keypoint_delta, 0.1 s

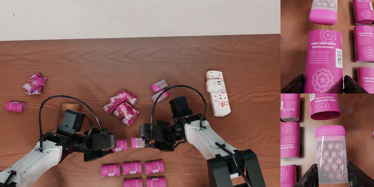R 32 846 196, -69 72 -7, -9 2 100, 35. L -107 849 181, 68 73 6, 11 -2 -99, 42. Camera 920, 0 91 42, 100 0 0

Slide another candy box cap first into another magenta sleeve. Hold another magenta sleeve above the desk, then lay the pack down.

R499499500497498503498499494 L501499500500498504503497494
